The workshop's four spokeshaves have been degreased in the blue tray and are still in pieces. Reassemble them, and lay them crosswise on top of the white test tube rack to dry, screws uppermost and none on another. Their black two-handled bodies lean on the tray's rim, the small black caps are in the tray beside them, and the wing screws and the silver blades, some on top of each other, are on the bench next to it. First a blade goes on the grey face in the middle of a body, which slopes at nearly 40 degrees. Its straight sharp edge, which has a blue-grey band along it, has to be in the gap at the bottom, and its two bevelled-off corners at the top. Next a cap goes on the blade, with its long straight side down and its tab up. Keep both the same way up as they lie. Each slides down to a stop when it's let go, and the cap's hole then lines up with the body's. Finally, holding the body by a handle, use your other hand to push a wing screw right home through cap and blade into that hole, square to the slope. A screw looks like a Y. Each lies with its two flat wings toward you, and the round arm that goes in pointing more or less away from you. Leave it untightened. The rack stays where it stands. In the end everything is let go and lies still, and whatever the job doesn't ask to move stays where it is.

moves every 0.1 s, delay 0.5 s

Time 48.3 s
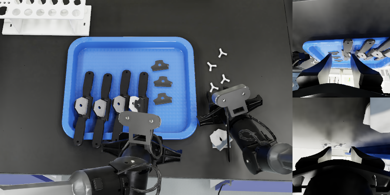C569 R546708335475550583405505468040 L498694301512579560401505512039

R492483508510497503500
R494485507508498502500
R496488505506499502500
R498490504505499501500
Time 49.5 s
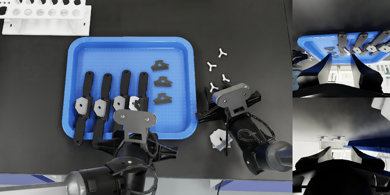C569 R543704338470540586406505465040 L495691302509578562401503510039

R503508505491500496500 L500526519
R502506502495500497500 L499523515
R501505502497499498500 L498520512
R501504501 L498518510
R501505501 L498517509
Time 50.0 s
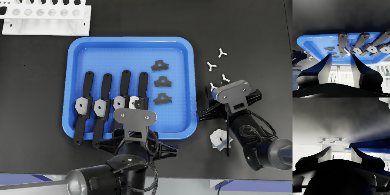C569 R544705339472547584406504466040 L496692303509578562401504509039

R500505501 L498514506
R500504501 L498513504
R500504502 L498513504
R500503502 L498513503
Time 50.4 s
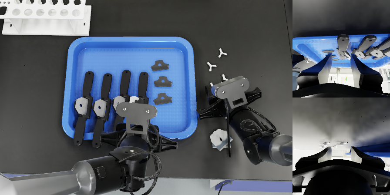C569 R545707339473552581406505466040 L496698308509578562401504509039

R500504501 L497512503
R500505501 L497511502
R500505500 L497511502
R501505499 L496511501
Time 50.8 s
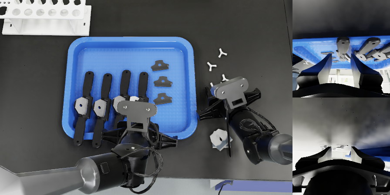C569 R545709339473553580406505465040 L497700309509578562401504510039

R501505498 L496509501
R501505498 L496508501
R501505498 L496507501
R501505498 L496507501
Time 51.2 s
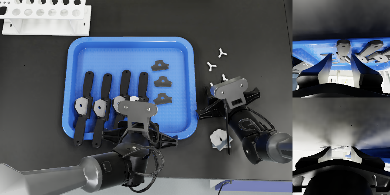C569 R545709340473552581406505465040 L497702310510578562401504510039

R501505498 L496507501
R501505498 L497505500
R501504498 L499503500
R501504499
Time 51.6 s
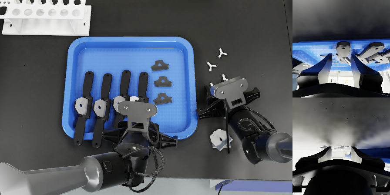C569 R545709340473551581406505465040 L497703310510577562401504510039

R501504499
R501504499
R501504498
R501503498499501499472 L499500500500499500461
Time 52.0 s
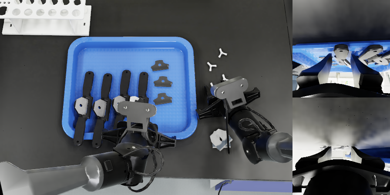C569 R545709340472551581406505465040 L496704310509578562401503510039

R501504498499500499472 L499500500500499500461
R501503498499500499485 L499500500500499500477
R501506496497500499495 L500500500501500500477
R501506496 L500500500500500500477
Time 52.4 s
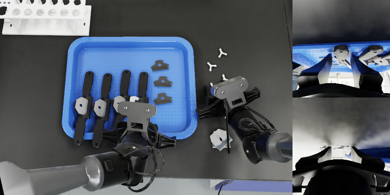C569 R545709340472551581406505465040 L496705310509578562401503510039

R501506496
R501506496
R501506496497500499506
R501506496
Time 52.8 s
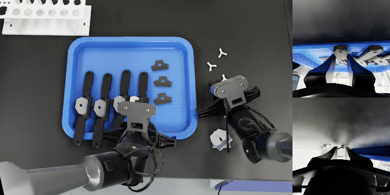C569 R545709341472550582406505465015 L496705310509578562401503510023

R501506496
R501506496
R501506496
R501506496497500499514
R501506496497500499505
R501503496497500499509
R501498497498500499505
R500491494501500500508
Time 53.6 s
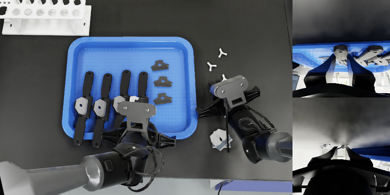C569 R545709341472550582406505465015 L496705310509578562401503510023

R500485491504500501505
R499484490507499502508
R499483492509500503506
R498481495511500505500
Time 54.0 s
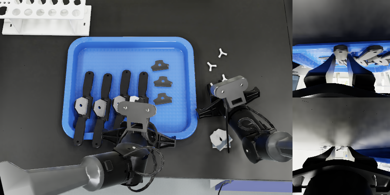C569 R545709340473551581406505465026 L496705310509578562401503510023

R498480496512500505500
R497479499512500505500
R497480503511500505500
R497482505509501505500
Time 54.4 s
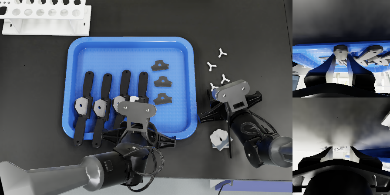C569 R546709337473553581406505465035 L496705310509578562401503510023

R497483506507501504500
R497484506507501504500
R498485506507501504500
R498485506506501504500
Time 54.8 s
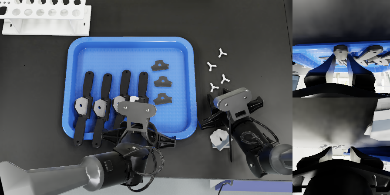C569 R546708334471548583407506464037 L496705310509578562401503510023

R498487504505501503500
R498491503503500502500
R499492502503500501500
R499494502
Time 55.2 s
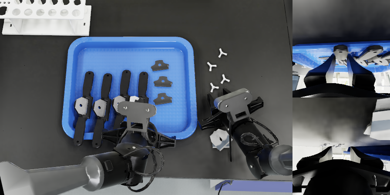C569 R546707334471546584407506465037 L496705310509578562401503510023

R499496501
R500498501
hold
hold
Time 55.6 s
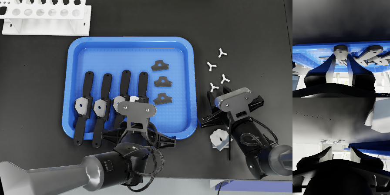C569 R545705335471543586406505466037 L496705310509578562401503510023

hold
hold
R500501505495498498500
R500501511489495495500
